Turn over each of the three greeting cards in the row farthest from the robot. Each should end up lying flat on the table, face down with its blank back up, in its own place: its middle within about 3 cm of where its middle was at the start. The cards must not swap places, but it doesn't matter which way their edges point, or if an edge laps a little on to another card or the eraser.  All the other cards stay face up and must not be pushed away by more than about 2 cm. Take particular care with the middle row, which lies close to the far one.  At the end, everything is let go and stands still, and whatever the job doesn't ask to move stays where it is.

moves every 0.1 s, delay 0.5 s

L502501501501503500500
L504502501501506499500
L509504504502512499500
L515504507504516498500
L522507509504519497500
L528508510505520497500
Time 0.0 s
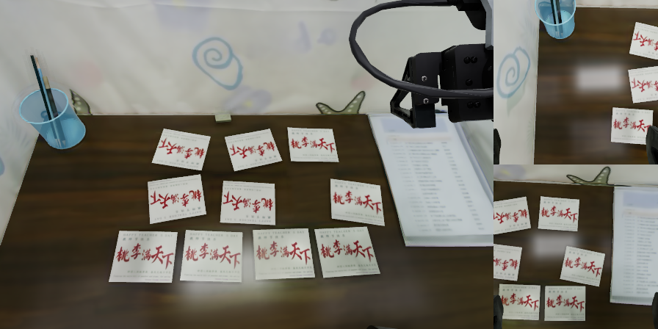C560 R560569313497587549599497512098 L424571300495587548600501508098

L536510512505521497500
L542512513506521497500
L532506508505515497500
L531506507504513497500
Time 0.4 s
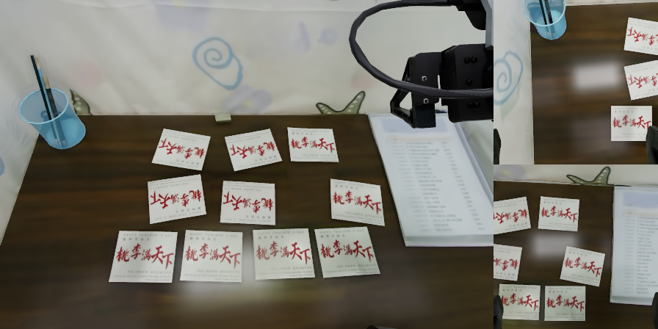C560 R560569313497587549599497512098 L426574301500587548600500500098

L534507510505513498500
L536510510504514498500
L537512509503512497500
L538513511503511497500
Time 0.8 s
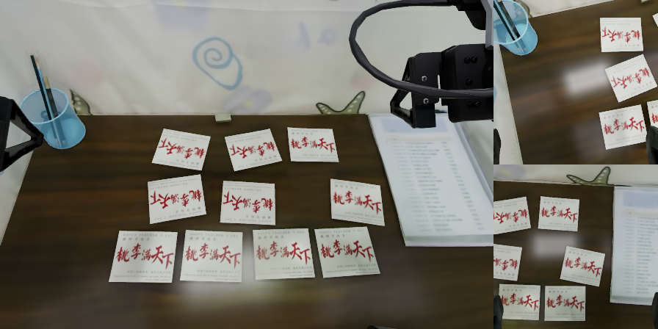C560 R560569313497587549599497512098 L436580306512586549598498480098

L540515512502511496500
L529511508501508497500
L528514509500507497500
L533515512501508497500
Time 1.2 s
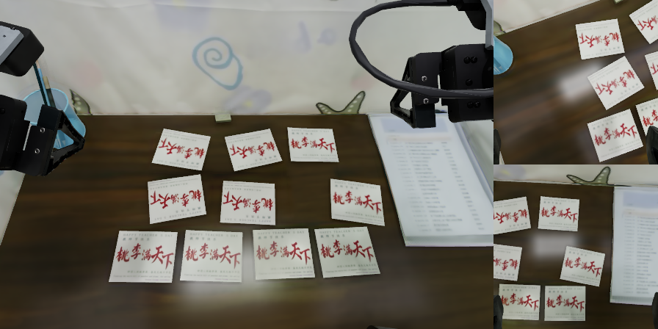C560 R560569313497587549599497512098 L446584310519584551594499467098

L538519514500510496500
L528516508499507497500
L529516508499507497500
L534515511501509497500
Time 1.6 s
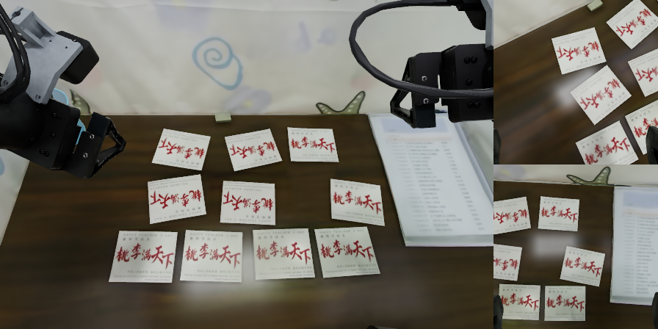C560 R560569313497587549599497512098 L456588313525582551590499457098

L539519513500511497500
L529517507499508497500
L529516507499508497500
L533516510501509497500
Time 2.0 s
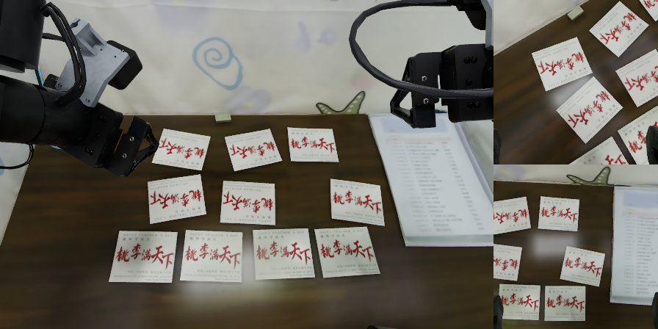C560 R560569313497587549599497512098 L466594318531581549586498449098

L540520512500511497500
L530517507499509497500
L530515507499509497500
L534513511502510497500
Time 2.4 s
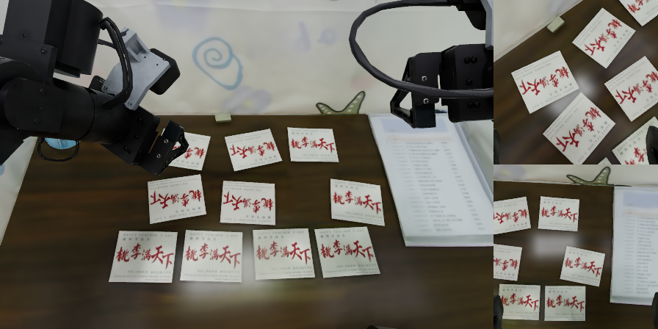C560 R560569313497587549599497512098 L475599322536581547581498442098

L541517513502513497500
L532511509501511497500
L532507511502511497500
L537502517505512496500
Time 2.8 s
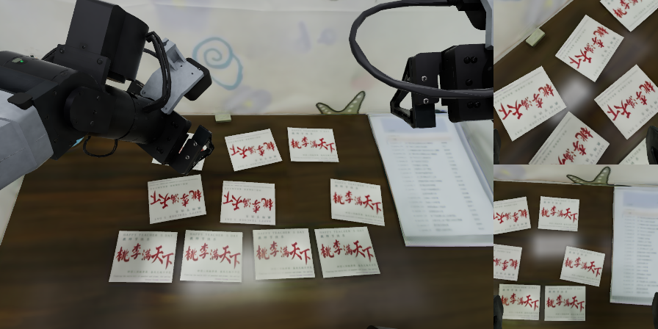C560 R560569313497587549599497512098 L484605326541580544576497435098

L544505520506514495500
L534504513504511496500
L533505513504511496500
L537504516505512496500
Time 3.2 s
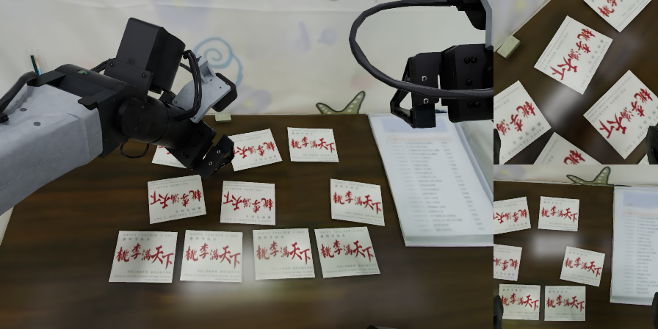C560 R560569313497587549599497512098 L493614328544581538570495429098

L543508519505514496500
L534506513504512497500
L534506513504512496500
L537505516505513495500
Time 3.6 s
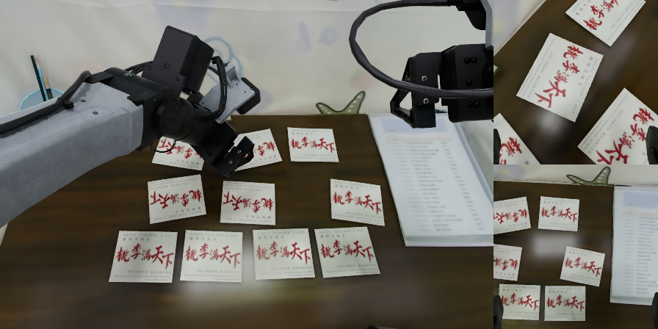C560 R560569313497587549599497512098 L502620332549579536563495423098

L540507518505514495500
L541513515504517496500
L541514516505518495500
L534508512505516495500
